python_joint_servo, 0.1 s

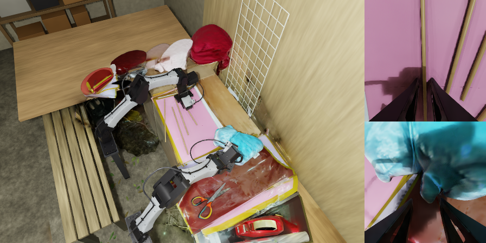R joints 10 124 93 -25 -16 -19, 526 -141 79, 49 36 -80, 56 -83 -2, 52. L joints 5 147 133 -73 12 94, 508 286 34, 7 -21 -98, -100 -1 -7, 25. Camera 107 -501 1195, 24 50 -83, 90 -43 0
right.servo_j([0.173, 2.172, 1.628, -0.432, -0.271, -0.333])
right.gripper.move(0.052)
left.servo_j([0.086, 2.569, 2.321, -1.269, 0.216, 1.642])
left.gripper.move(0.025)

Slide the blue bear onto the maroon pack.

right.servo_j([0.192, 2.237, 1.646, -0.334, -0.219, -0.267])
right.gripper.move(0.051)
